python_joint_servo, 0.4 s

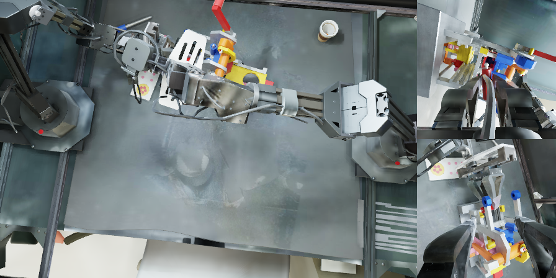R joints 2 41 -59 -34 91 12, 97 111 248, 55 26 -80, 82 -32 46, 48. L joints 53 18 52 -114 80 -126, 163 103 127, -20 -98 -1, 30 -7 95, 11. Camera -196 22 919, 19 1 -98, 9 -100 1
right.servo_j([0.032, 0.710, -1.027, -0.591, 1.585, 0.215])
right.gripper.move(0.048)
left.servo_j([0.933, 0.320, 0.912, -1.991, 1.401, -2.198])
left.gripper.move(0.011)

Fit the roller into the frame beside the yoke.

right.servo_j([0.033, 0.698, -1.016, -0.593, 1.580, 0.220])
right.gripper.move(0.049)
left.servo_j([0.893, 0.358, 0.886, -2.036, 1.390, -2.189])
left.gripper.move(0.000)
